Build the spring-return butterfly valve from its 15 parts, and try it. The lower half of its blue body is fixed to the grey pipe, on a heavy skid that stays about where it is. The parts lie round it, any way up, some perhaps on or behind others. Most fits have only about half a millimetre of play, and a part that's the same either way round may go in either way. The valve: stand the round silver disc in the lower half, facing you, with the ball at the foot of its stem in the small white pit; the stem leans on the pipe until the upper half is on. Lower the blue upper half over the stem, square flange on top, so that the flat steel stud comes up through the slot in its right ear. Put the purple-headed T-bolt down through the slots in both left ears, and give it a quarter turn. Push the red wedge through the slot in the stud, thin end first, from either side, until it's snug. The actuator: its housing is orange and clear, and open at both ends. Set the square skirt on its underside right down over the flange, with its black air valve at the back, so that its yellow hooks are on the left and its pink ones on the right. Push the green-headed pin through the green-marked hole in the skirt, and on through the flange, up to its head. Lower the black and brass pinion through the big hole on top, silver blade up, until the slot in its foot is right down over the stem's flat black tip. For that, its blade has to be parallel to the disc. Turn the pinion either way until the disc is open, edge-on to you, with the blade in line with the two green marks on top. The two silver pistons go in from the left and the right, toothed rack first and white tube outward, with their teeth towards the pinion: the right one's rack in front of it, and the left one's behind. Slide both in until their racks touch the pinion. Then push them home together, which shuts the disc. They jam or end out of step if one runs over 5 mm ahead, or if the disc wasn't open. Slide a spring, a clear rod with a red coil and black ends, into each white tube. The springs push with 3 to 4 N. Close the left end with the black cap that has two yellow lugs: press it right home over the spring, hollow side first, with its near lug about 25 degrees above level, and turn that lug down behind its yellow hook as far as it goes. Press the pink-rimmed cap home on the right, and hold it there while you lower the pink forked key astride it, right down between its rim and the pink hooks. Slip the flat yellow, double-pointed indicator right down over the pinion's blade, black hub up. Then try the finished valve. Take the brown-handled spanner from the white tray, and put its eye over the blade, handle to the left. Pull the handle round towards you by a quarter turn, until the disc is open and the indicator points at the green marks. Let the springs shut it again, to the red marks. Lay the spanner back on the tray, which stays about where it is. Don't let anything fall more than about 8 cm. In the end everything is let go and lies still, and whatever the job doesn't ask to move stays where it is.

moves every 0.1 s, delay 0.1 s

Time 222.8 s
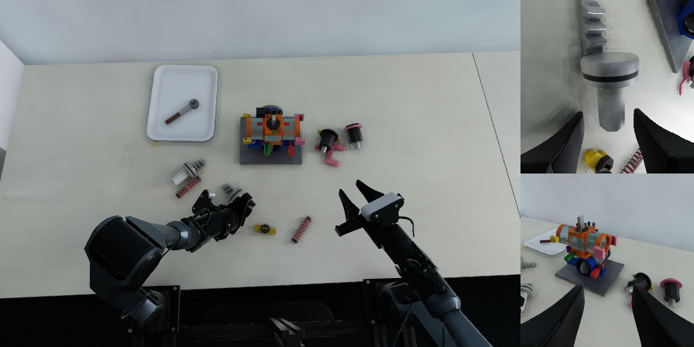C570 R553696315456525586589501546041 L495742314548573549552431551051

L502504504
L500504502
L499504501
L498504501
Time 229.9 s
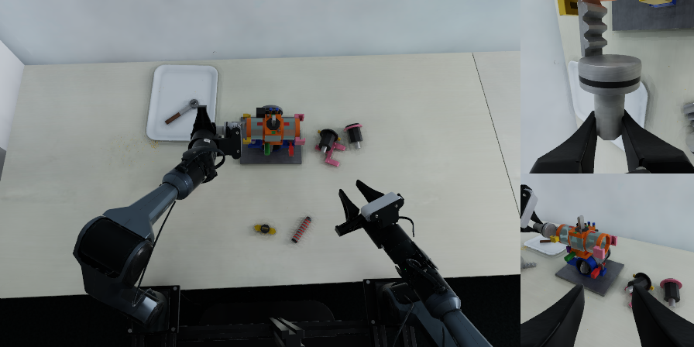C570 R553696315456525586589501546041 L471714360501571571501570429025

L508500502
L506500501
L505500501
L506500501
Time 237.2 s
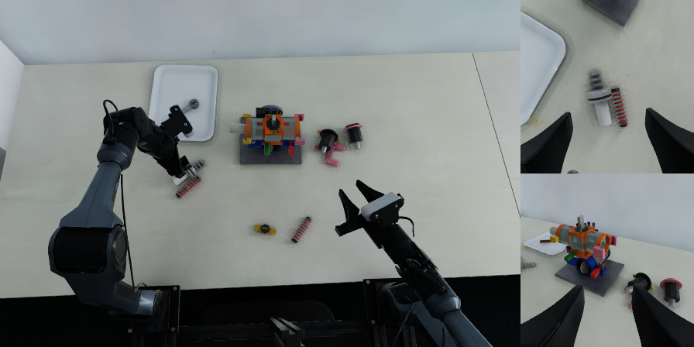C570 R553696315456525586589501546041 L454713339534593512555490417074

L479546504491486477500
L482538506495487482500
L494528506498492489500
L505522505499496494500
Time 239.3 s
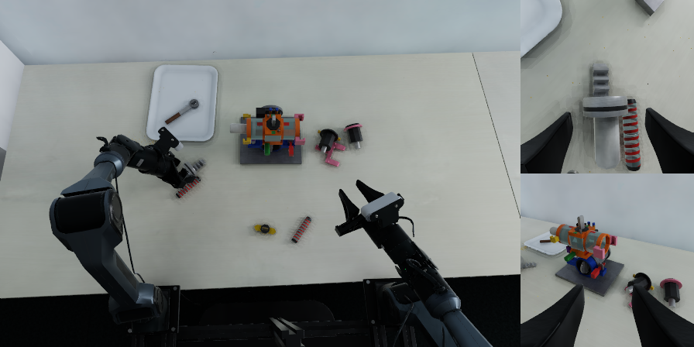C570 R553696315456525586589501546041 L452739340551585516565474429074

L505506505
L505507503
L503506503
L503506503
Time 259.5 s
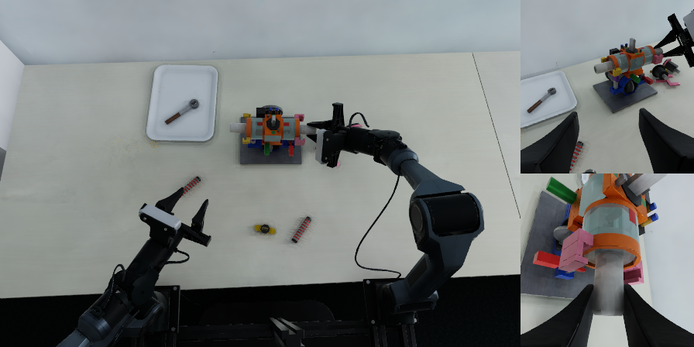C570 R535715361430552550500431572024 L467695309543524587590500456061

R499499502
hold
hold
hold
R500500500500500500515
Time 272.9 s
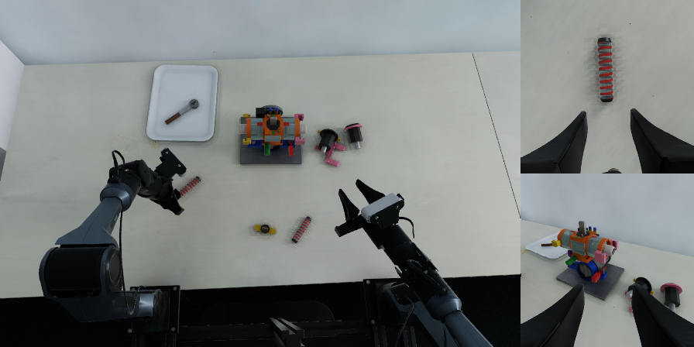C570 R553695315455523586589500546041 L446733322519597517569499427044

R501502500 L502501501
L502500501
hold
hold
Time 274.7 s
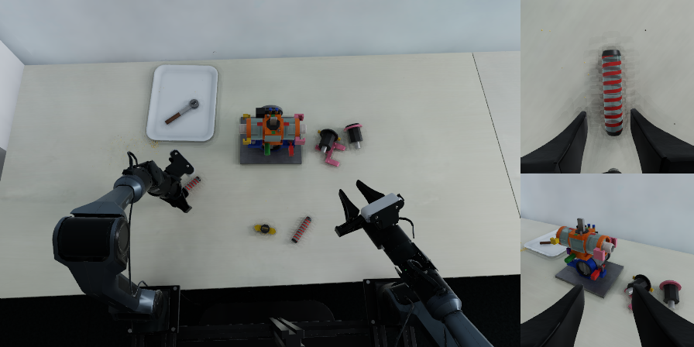C570 R553695315456524586589500546041 L448744327519596518568500427044

L500506494
L500504494
L500503494
L500503494
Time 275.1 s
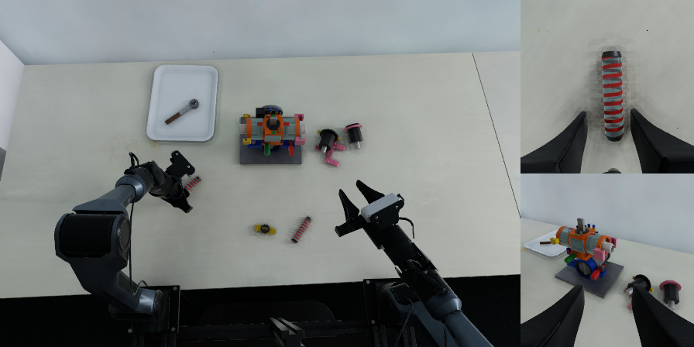C570 R553695315456524586589500546041 L449746327519596518568500427044

L500503494
L500502495
L500501497
hold
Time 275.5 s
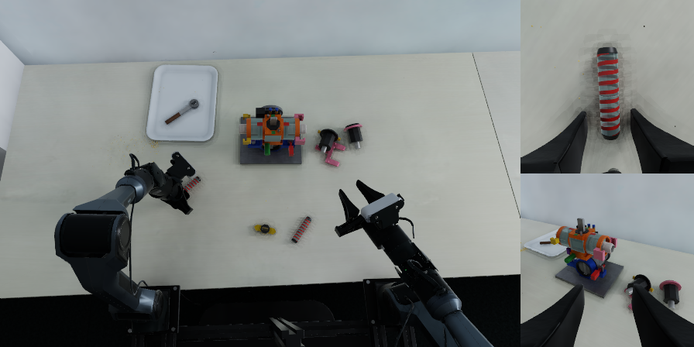C570 R553695315456524586589500546041 L449746325519597517568499427044

hold
hold
hold
L499500500501500500460
L500500500501500500460
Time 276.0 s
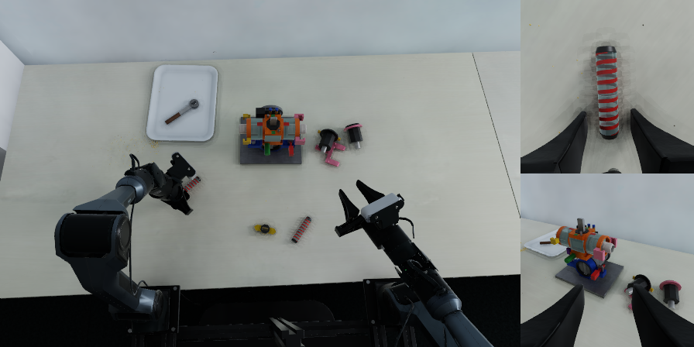C570 R553695315456524586589500546041 L449746325519597517568499427037

L500500500501500500470
L500499500500500500484
L500499500500500500484
L500499500500500500484
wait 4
L500490499
L500480499
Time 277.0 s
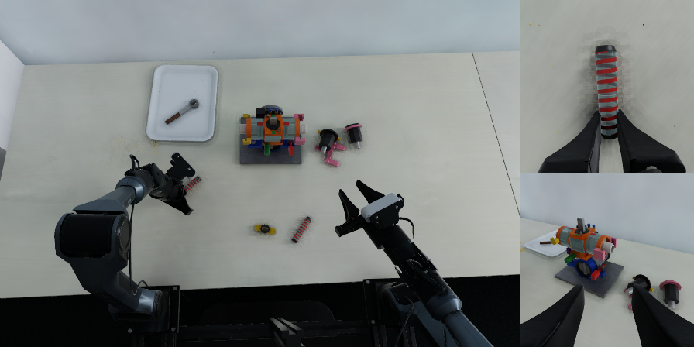C570 R553695315456524586589500546041 L449746325519597518568500427017

L503470510502506500490
L507464522505512501490
L516460542510521503490
L522459554514529504490
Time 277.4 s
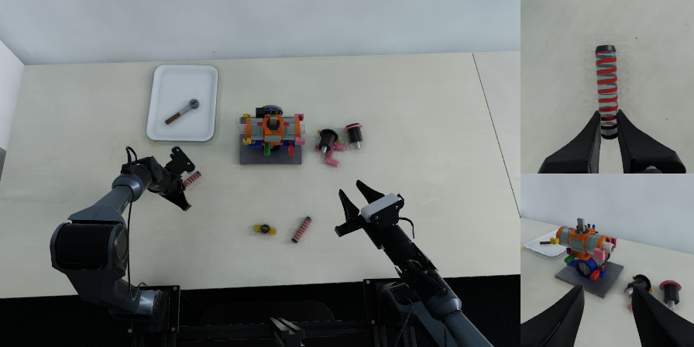C570 R553695315456524586589500546041 L450738329520596518563502422017

L527458559516533505490
L530460557516535506490
L530463550515533507490
L529465544515531507490
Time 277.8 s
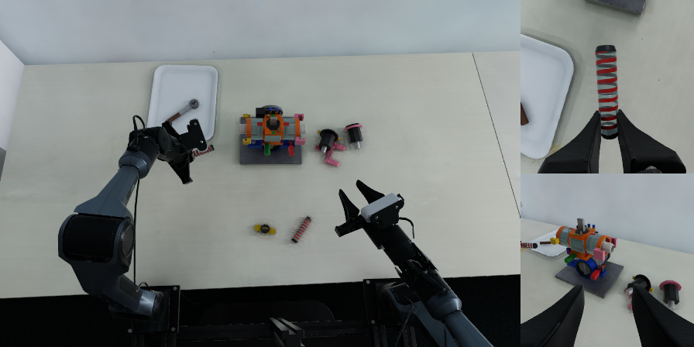C570 R553695315456524586589500546041 L458724348524593527531519407017

L527471534512525507490
L526477526509519506490
L523487515505511503490
L520494507502504501490
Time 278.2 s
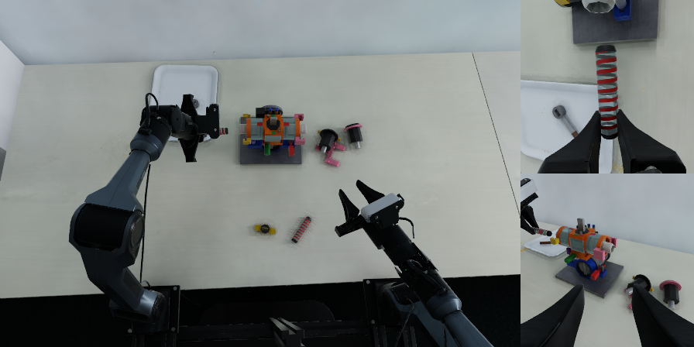C570 R553695315456524586589500546041 L467715359526591533503533406017

L512498504
L506499503
L502499504
L500498504
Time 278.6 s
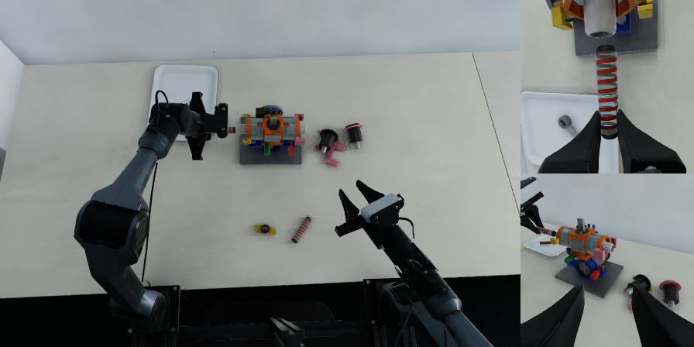C570 R553695315456524586589500546041 L471715359526591532500533406018

L500498504
L501498504
L501499503
L500499502
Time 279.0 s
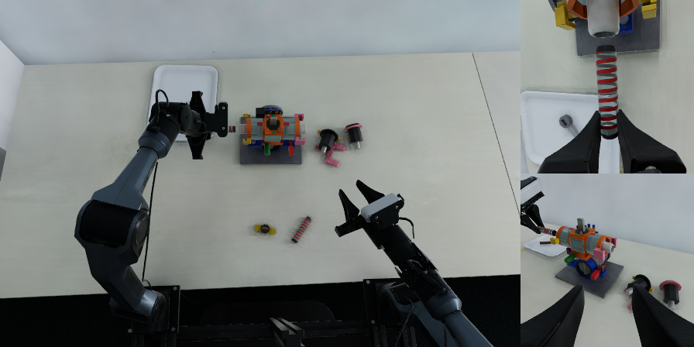C570 R553695315456524586589500546041 L471715360526591533500534406018

hold
hold
hold
hold
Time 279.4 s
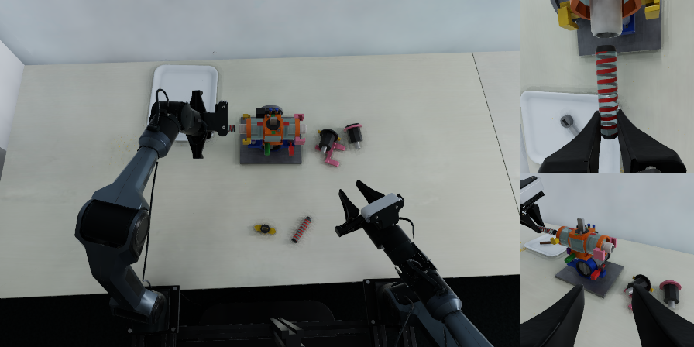C570 R553695315456524586589500546041 L471714360526591533501534406018

L503501500
L506501500500501500490
L507501500
L507500500
L506500500
L506500500
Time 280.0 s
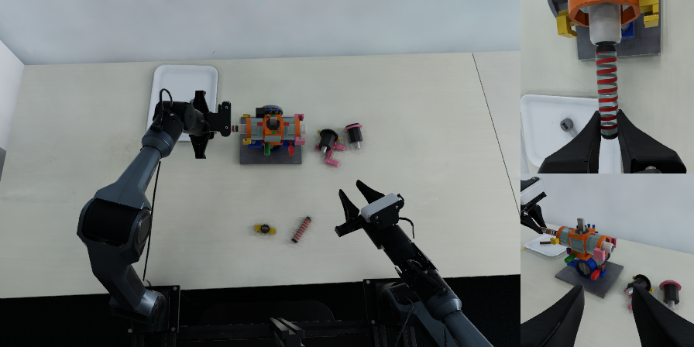C570 R553695315456524586589500546041 L473715360526591532500534406018

L504500500
L502500500
hold
hold
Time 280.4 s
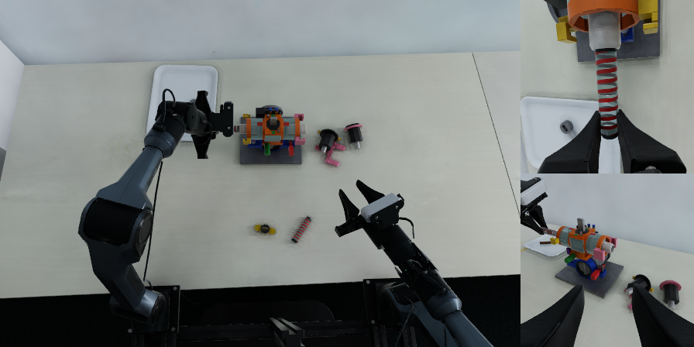C570 R553695315456524586589500546041 L474715360526591532500534406018

L502500500
L503500500
L504500500
L504499501
L506500501
L508500501
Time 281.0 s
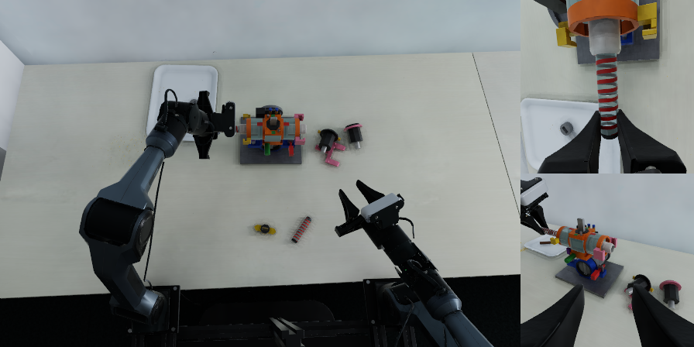C570 R553695315456524586589500546041 L475715360526591532500534406018

L507500500
L507500500
L507500500
L507500501
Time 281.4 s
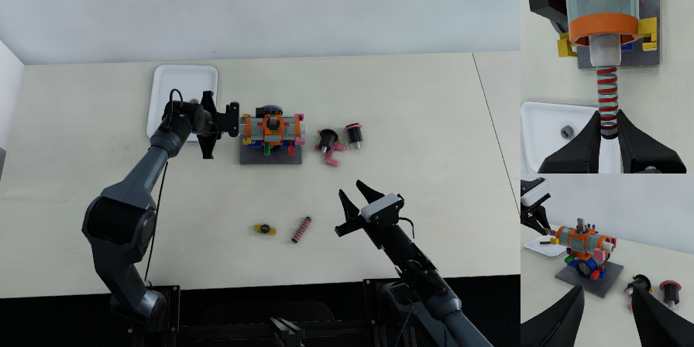C570 R553695315456524586589500546041 L478715360526591532500534406018

L508499501
L508499500
L507500500
L507500500
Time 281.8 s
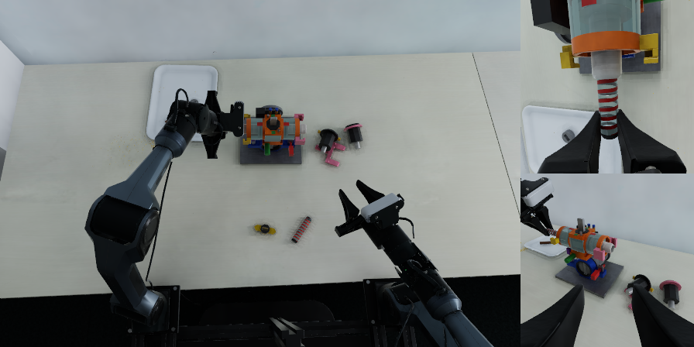C570 R553695315456524586589500546041 L480715360526591533500534406018

L507500500
L506500500
L507500500
L507500500
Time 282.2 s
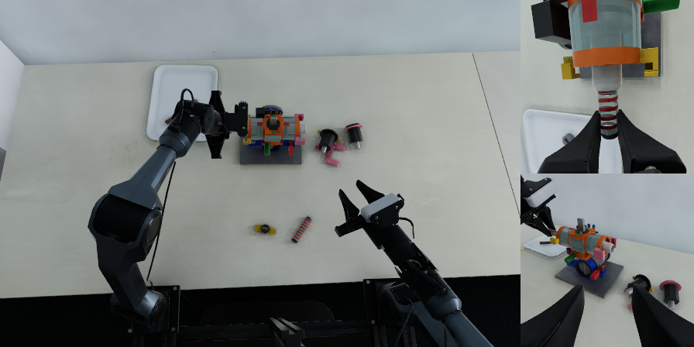C570 R553695315456524586589500546041 L483715360526591533500534406018

L507500500
L506500500
L505500500
L504500500
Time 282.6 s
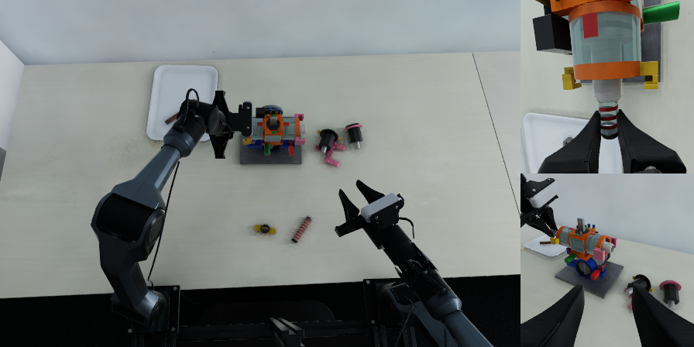C570 R553695315456524586589500546041 L485715360526591533499534406018

L504500500
L502500500
hold
hold
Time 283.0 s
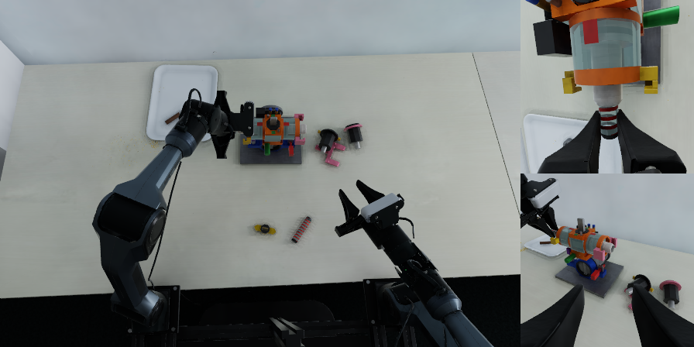C570 R553695315456524586589500546041 L486715360526591533500534406018

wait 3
L500500500500500500515
L499499501500500500515
L497495499500499500512
L495492498
L490477491
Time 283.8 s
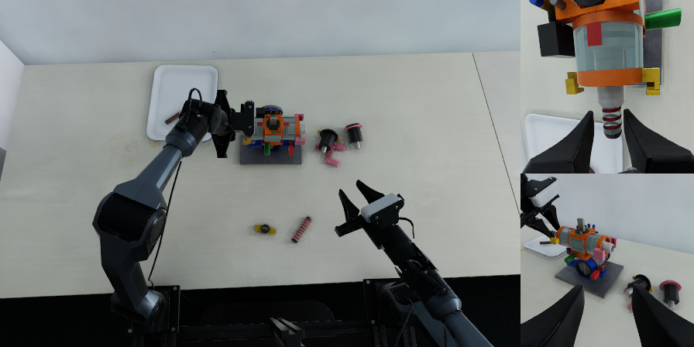C570 R553695315456524586589500546041 L486714360526591533500534406031

L485462485
L486466488
L490479494
L492492498
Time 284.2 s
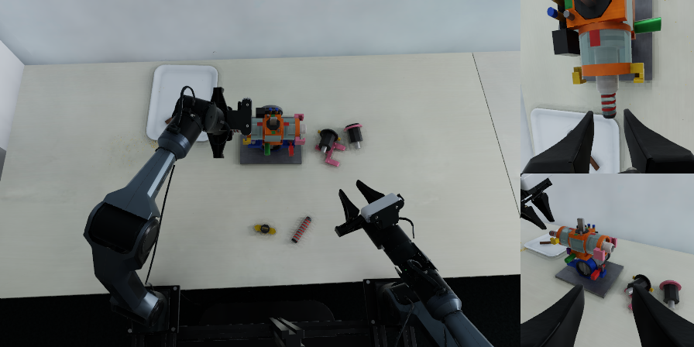C570 R553695315456524586589500546041 L485706357526591533500534406032

L492497499
L493497500
L493497500
L494497500
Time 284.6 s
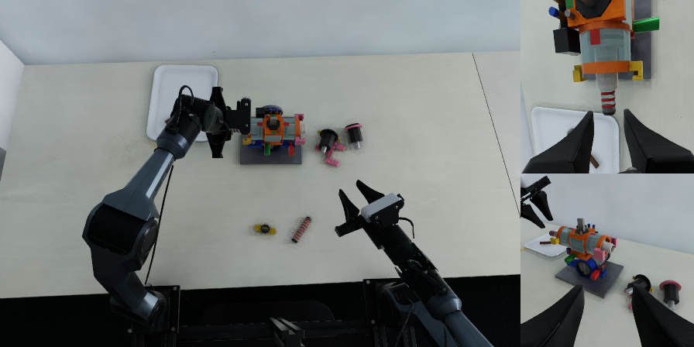C570 R553695315456524586589500546041 L484705357526591532500533406032

L497497500
L499499499
hold
hold
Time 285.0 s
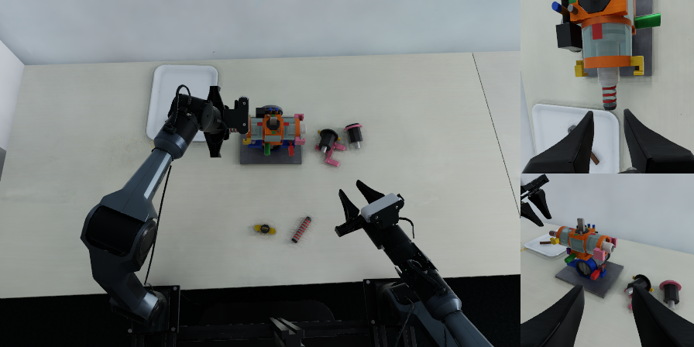C570 R553695315456524586589500546041 L483705357525591533501534406032

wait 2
R500501502500499494500 L504495493502498496511
R501501504501499488500 L507489486503495492511
R500502505501497479500 L509482476506489484505
R500503505501496471500 L512476470508484478500
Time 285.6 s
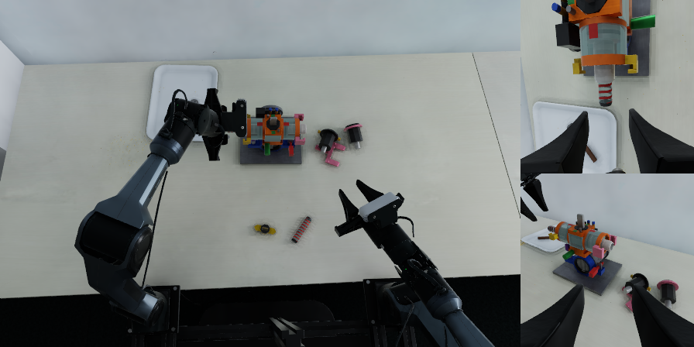C570 R553696315457527586588493547041 L482702354527589536504536407042

R498505502499492466500 L511474460510479472500
R496506497497489462500 L507473455510476468500
R493508489495484461500 L499478452509475465500
R491509483494480461500 L493482452509475463500
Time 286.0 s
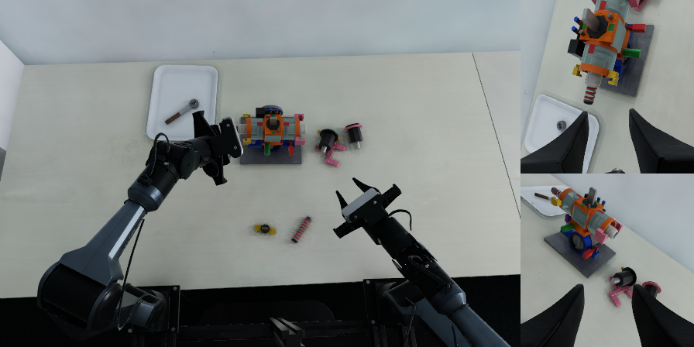C570 R552697315460543581574462556041 L484695339540575553535541416042

R489509477494475463500 L485489453508475462500
R487510473491473466500 L479494454507475462500
R485512473490470468500 L474501460506477464500
R485514475489470469500 L471505464505479466500
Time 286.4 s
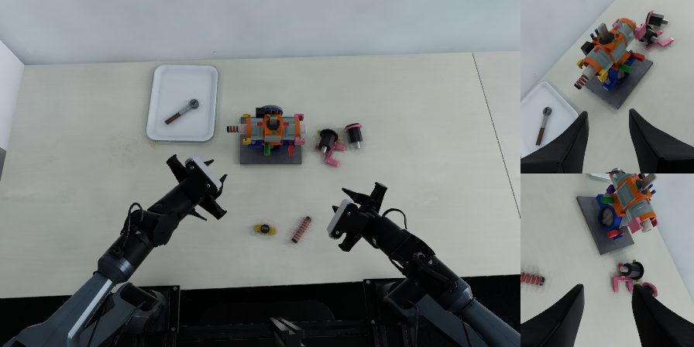C570 R548699308462563567535442574041 L479692322548551572570528434042

R485520483488469469500 L472508472505482470500
R485523490487469469500 L474508478504485474500
R485529498487469470500 L480506486503489480500
R485533502486468471500 L485505490503491485500
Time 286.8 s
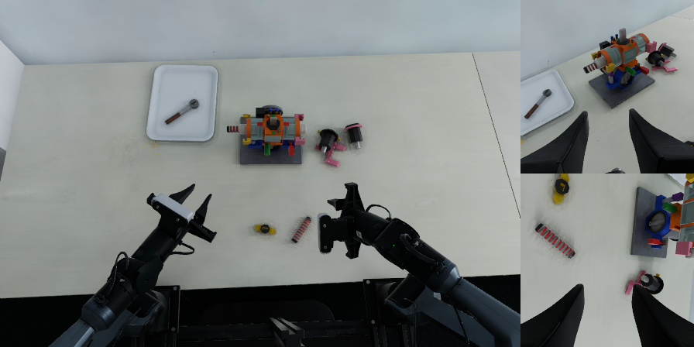C570 R544705303468583546486447584041 L470695311545531584586508450042

R485538504484468473500 L492501496502495490500
R486541504483467474500 L496500499501497495500
R488540502483468477500 L498498501501498497500
R490540501482469480500 L499498501
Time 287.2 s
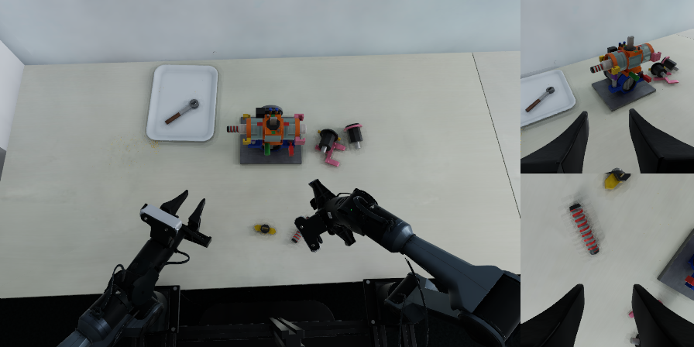C570 R539717305485596523443473577041 L467696309543525587589501455042

R493536499483474484500
R495533497484478487500
R497528497490486493500
R498525497494493497500
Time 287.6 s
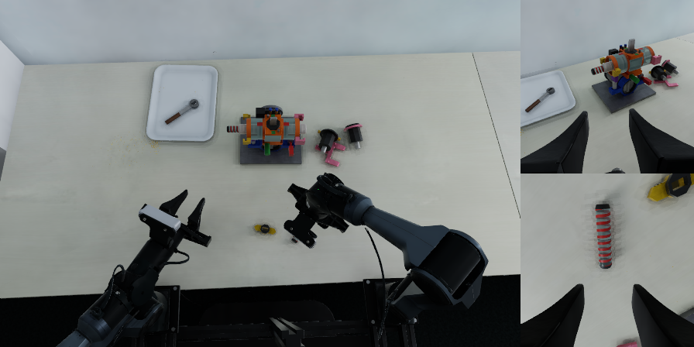C570 R537729306499600505420496560041 L467695309543523587590499456042

R499516498497498499500
R498510498
R500506497
R501505496
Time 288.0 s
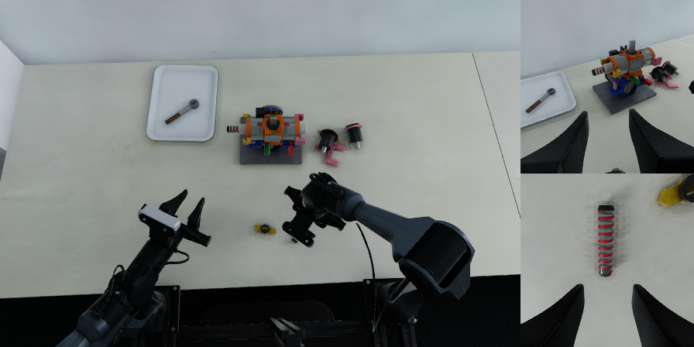C570 R536732306500600502418499557041 L467695309543523587590499456042

R501505496
R501505496
R500505496
R500503498
R500502499
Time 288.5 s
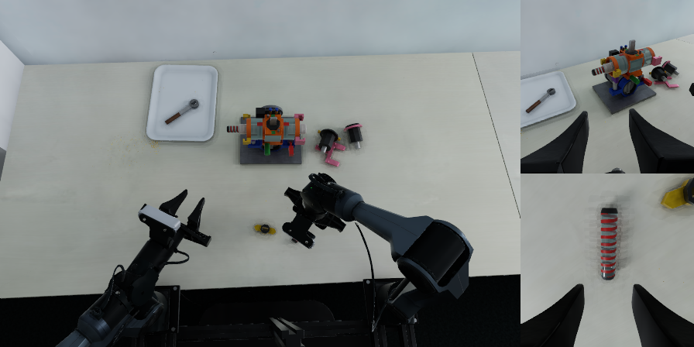C570 R536733305501600501418500557041 L467695309543523587590499456042

hold
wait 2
R500510501
R500519501501500500500
R500521501
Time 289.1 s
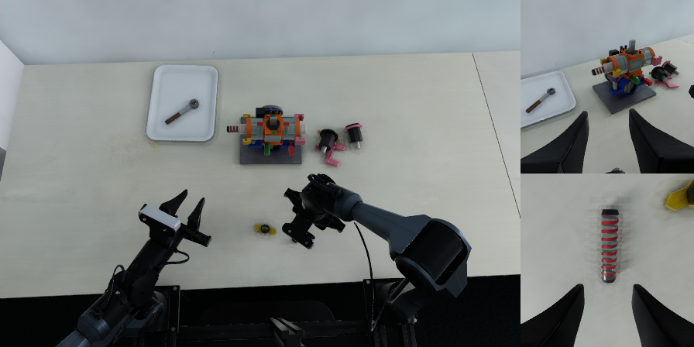C570 R536735305501600500418501557041 L467695309543523587590499456042

R500519501
R500516502
R500513502
R500511502
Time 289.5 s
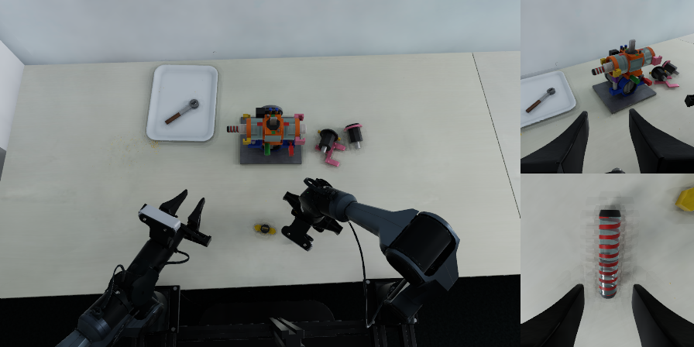C570 R536742305501600501418500557041 L467695309543523587590499456042

R500509501
R501508501
R501508501
R500508501
